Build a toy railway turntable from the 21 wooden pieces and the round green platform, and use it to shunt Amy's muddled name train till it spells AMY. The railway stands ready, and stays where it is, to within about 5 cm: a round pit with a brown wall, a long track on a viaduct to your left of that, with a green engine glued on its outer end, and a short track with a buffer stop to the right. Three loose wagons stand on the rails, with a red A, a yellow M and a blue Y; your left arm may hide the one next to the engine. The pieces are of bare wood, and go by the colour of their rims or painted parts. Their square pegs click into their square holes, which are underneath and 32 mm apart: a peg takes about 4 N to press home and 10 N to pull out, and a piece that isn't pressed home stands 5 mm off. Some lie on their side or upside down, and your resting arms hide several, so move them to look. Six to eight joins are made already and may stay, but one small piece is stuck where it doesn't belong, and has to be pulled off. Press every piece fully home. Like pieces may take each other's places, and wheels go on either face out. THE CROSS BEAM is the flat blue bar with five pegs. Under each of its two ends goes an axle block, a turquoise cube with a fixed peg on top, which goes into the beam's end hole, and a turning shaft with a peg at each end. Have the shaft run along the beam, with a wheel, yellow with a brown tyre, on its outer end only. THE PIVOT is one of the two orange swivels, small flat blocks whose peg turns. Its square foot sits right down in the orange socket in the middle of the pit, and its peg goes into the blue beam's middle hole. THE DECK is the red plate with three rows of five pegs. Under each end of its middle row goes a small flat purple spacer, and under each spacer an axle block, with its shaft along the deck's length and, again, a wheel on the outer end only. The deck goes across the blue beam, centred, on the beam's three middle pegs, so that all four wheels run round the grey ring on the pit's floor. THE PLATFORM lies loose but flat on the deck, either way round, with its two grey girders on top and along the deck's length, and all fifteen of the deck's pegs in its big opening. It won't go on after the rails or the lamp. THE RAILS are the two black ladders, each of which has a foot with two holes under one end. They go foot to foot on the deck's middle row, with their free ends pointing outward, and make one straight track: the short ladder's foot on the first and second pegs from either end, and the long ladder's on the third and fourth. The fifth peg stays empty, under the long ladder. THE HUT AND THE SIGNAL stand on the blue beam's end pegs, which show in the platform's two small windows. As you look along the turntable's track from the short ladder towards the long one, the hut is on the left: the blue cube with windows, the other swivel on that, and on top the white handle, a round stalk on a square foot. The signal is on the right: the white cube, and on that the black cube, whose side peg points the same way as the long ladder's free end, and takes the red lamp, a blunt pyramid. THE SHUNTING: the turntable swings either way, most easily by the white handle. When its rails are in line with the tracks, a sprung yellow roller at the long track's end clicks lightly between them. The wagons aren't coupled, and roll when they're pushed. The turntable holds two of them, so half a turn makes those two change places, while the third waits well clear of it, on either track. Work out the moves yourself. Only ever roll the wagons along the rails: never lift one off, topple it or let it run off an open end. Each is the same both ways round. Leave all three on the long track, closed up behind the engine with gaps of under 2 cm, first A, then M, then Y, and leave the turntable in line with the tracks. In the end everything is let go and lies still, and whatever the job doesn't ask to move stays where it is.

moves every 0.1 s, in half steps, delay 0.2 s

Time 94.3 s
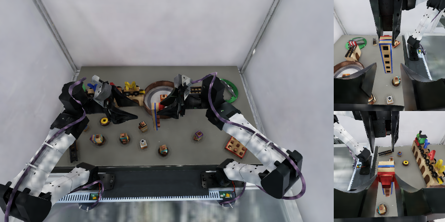C558 R492640338400503499499502600031 L476638336600498503503499400048

R498490494506496505490 L504494507
R498492494506496505490 L502492506
R499494496 L503492503
R499496496 L503492501
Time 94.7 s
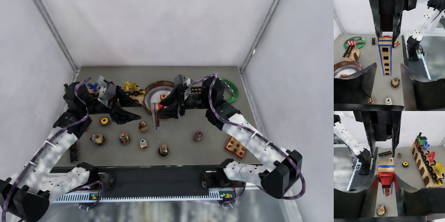C558 R491639337400502497497499600031 L477639336600499504504498400048

L503494501
hold
hold
hold
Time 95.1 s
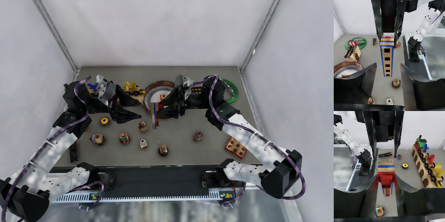C558 R491638337400500496496498600031 L478638337600498505505499400048

hold
hold
hold
L518500509501498502500
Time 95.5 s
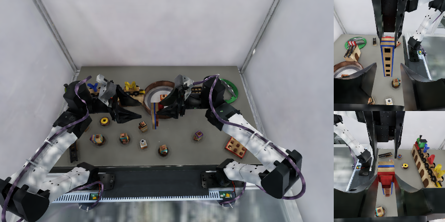C558 R491638337400500496496498600031 L478638337600499505505499400048

L531502520501496504500
L531502520501494504500
L530506522499494504500
L526504517501492502500
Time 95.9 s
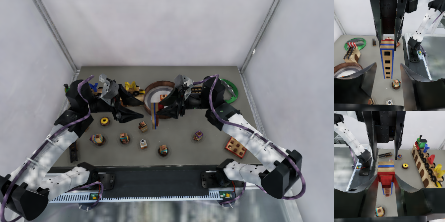C558 R491638337400500496496498600031 L482637338600500504504499400048

L528496510
L519492507
L515492508504498499500
L513492508
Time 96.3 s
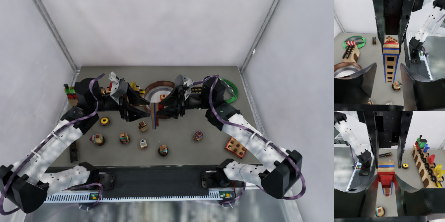C558 R491638337400501496496498600031 L486639339600502505505497400048

L518492503
L519494500
L517492501
L511490501505500496500
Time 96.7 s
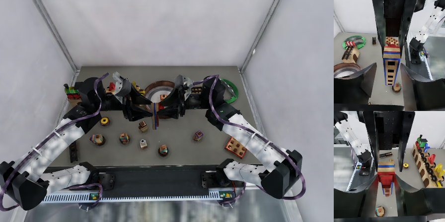C558 R491639337400501496496498600031 L488640339600503505505497400048

L504490501505502496500
L501488502505502496500
L501488502505502496500
L501486502505500496500
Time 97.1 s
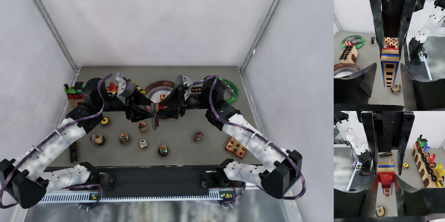C558 R491639337400501496496498600031 L490640339600503505505496400048

L499488503505500496500
L499488503505500496500
L499490503505500496492
L499490503505500496492
L500492500503500497472
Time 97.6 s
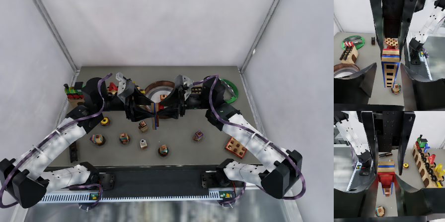C558 R491639337400501496496498600031 L490640339600503505505497400046

L500494500503500497477
L500496500501500497466
L499496504501498497469
L499496504501498497469
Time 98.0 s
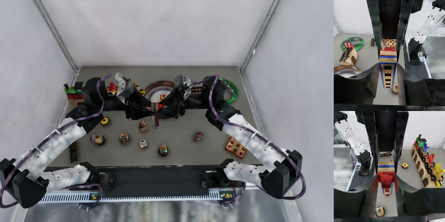C558 R491639337400501497497498600031 L490639339600502503503497400032

L501496502501500497469
hold
hold
hold
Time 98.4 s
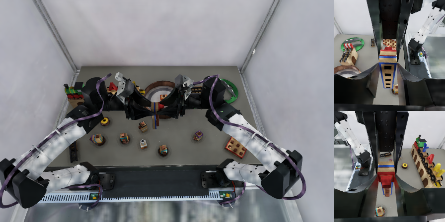C558 R491638337400500498498498600031 L490639339600502503503498400032

hold
R499504498
R499504498
R499504498
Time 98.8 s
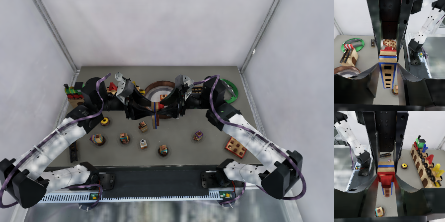C558 R491638337400500498498498600031 L490639339600501503503498400032

R499504498
R499504498
R499504498
R499504498
R499504498
R499504498
hold
R505502503497502499490 L495498504500498500490
R510498505500504500490 L489498505500496500490
R510500505 L491498505
R515498508497506499490 L485496507500494500490
R517498507497508499490 L480494510500492500490
R517498507497508499490 L480496510500492500490
R517498507497508499490 L480496510500492500490
R518500509497508499490 L480496510498490501490
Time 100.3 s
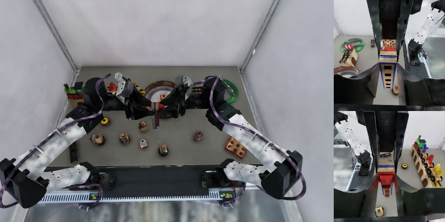C558 R491638337400500497497497600031 L490639339600501503503498400032

R518500509497508499490 L482496510498490501490
R522500504497504499490 L476498505499494503490
R525502501500502500490 L473500502501498502490
R529502499500500500490 L470500499
R528502502 L471500503
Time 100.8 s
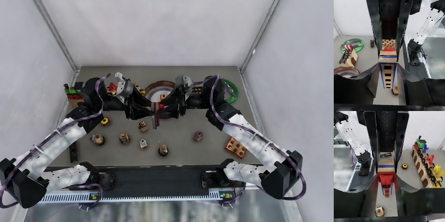C558 R492638337400500496496497600031 L490638338600501502502498400032

R528504502 L470504505
R526506502 L470506505497494503490
R526508502 L470506505495494504490
R526508502 L470506505495494504490
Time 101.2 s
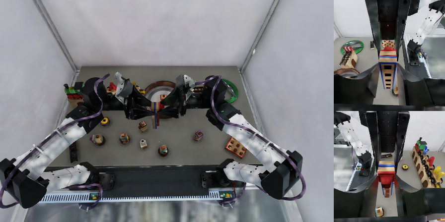C558 R492637337400499495495496600031 L490638338600500501501500400032

R526508502 L472506504495494504490
R526508502 L472508504495494504490
R526508502497504497490 L472508504495494504490
R526508502497504497490 L472508504495494504490
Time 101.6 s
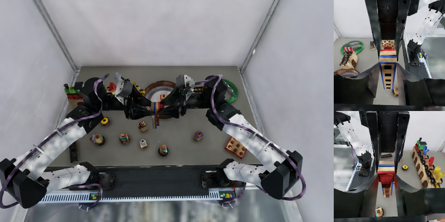C558 R492637337400499495495496600031 L490638338600499500500500400032

R526508502497504497490 L472508504495494504490
R526508502497504497490 L472508504495494504490
R526508502497504497490 L472508504495494506490
R526508502497504497490 L472508504494494506490
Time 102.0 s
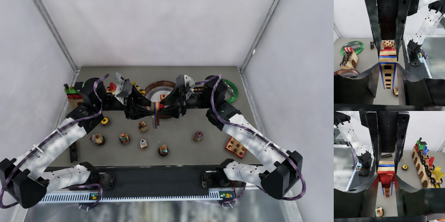C558 R492637337400499495495496600031 L490638338600499500500500400032

R516508505497506497490 L480506508494490506490
R509508508495508497490 L487504512494488506490
R507508508494510495490 L489504512494488506490
R512506513494512495490 L483504514494486506490
R519506515494514495490 L478502515494484506490
R522506516494516495490 L474500517494482506490
R522504516494514495490 L476500516495484506490
R522504516495514497490 L476500516495484506490
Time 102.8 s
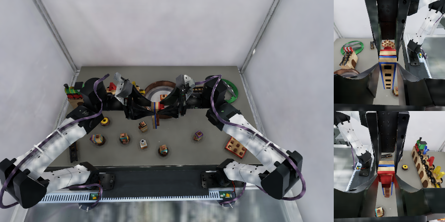C558 R492637337400499495495497600031 L490638338600499500500500400032

R521504514495514497490 L476500516495484506490
R519504515495514497490 L476498516495484504490
R522504510497510497490 L474502510495488504490
R525506505497506497490 L472504504495492504490
R526506502497504499490 L471506503495496504490
R526506502 L471506503495496504490
R526506502 L472506504495494504490
R526508502 L472506504495494506490
R526508502 L472508504494494506490
R526508502497504497490 L472508504494494506490
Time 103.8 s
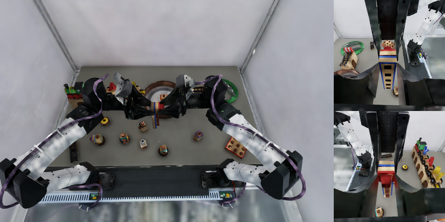C558 R492637337400499495495496600031 L490638338600499500500500400032

R526508502497504497490 L472508504494494506490
R526508502497504497490 L472508504494494506490
R526508502497504497490 L472508504494492506490
R526508502497504497490 L472508504494494506490
R526508502497504497490 L472508504494494506490
R526508502497504497490 L472508504494494506490
R526508502497504497490 L472508504494492506490
R526510502497504497490 L472508504494494506490
R519508507497508497490 L480506510494490506490
R510508512494512495490 L486504515494486506490
R517506516494514495490 L478502517494482506490
R524506518494516495490 L472500519494482506490
R529506520494518495490 L467500521494480506490
R529506518494518495490 L469500520494480506490
R529506518494518495490 L469500520494480506490
R529506518494518495490 L469500520494480506490
R529506518494518495490 L468500518494480506490
R527506513494512495490 L469502514494484506490
R525508507495508497490 L471504509494490506490
R526508502497504497490 L471508503495494506490
R526508502 L471508503495494506490
R526508502 L471506503495494506490
R526508502 L472506504494494506490
R526508502 L472506504494494506490
R526508502 L472506504493494504490
R526508502 L472506504493494504490
R526508502 L472506504494494506490
R526508502 L472508504495494506490
R526508502 L472508504495494506490
R526508502 L472508504494494506490
R526508502 L472508504494492506490
R526508502 L472508504494494506490
R526508502497504497490 L472506504494492506490
R526508502 L472508504494494506490
R526498502498506501490 L473500508496490501490
R526488504501506504490 L473494515499486496490
R526488504502506508490 L475492514502486493490
R524490503503506510490 L474494512502488493490
R523492501502504506490 L473496508499492496490
R523490499501502502490 L473496508498496501490
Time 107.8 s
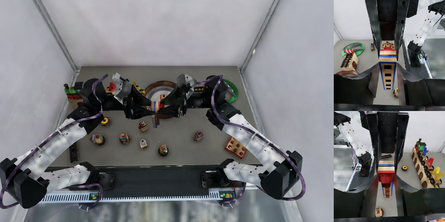C558 R492637337400497495495495600031 L490637338600496500500501400032

R525490499499502498490 L475494508497494505490
R525492499498502494490 L475498508497494509490
R525492501498506494490 L474498510495490510490
R523492501498508492490 L474498510495486512490
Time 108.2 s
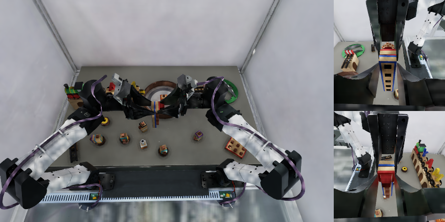C558 R492637337400496495495495600031 L490637338600495500500502400032

R524496503498512494490 L474502510496484508490
R525494505499514498490 L474502512495480506490
R525494505499514503490 L473500513499482503490
R525492505500514506490 L474498512499482498490
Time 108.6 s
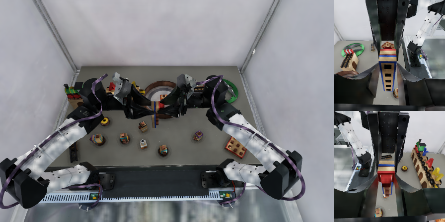C558 R492636337400498495495495600031 L490637338600497500500501400032

R524494503499510503490 L474500512498486501490
R517496501498506501490 L482502510497492503490
R507496508 L494516502492500507490
R505496517500510500490 L497522499488502508490
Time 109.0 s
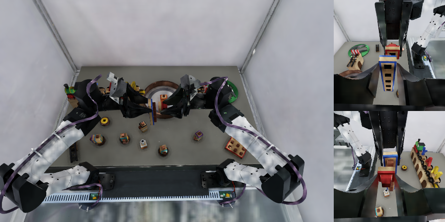C558 R495636335400497494494496600031 L487634340600494506506506400032

R504492520503512501490 L499520496490502507490
R505490522503514501490 L498518494490502507490
R503490522503514503490 L498518494490502507490
R503488522503514503490 L498518494490502507490
